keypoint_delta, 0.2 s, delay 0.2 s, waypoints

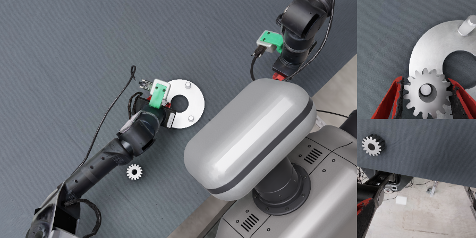R 272 1031 293, 12 98 -16, 58 6 81, 96. L -50 1166 242, 19 83 53, 94 0 -34, 42. Camera 1207, 0 99 17, 100 0 0

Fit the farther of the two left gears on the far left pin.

R500500500 L500506500460500515539500486
